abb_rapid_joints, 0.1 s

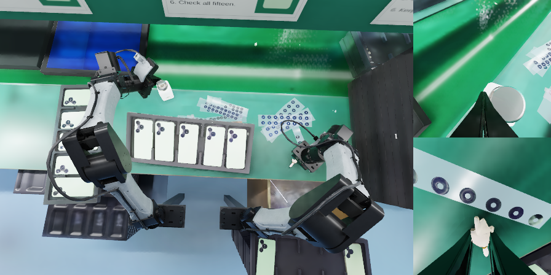R joints -40 106 62 -47 0 8, 235 -369 13, -1 1 -100, -74 -67 0, 25. L joints 17 126 95 -34 46 52, 511 196 94, 49 -60 -63, -75 -66 6, 0. Camera 149 -7 780, 20 0 -98, 4 -100 0
T_ROB_R: MoveAbsJ [-40.2,106.0,62.2,-47.0,-0.1,7.6], vmax, fine, tool0;
T_ROB_R: g_MoveTo 24.6;
T_ROB_L: MoveAbsJ [16.5,125.8,95.0,-33.9,45.9,52.4], vmax, fine, tool0;
T_ROB_L: g_MoveTo 0.0;

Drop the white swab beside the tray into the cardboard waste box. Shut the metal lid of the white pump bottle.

T_ROB_R: MoveAbsJ [-39.8,106.7,62.0,-46.9,-0.1,8.1], vmax, fine, tool0;
T_ROB_R: g_MoveTo 0.0;
T_ROB_L: MoveAbsJ [16.5,128.9,100.5,-33.8,48.0,52.5], vmax, fine, tool0;
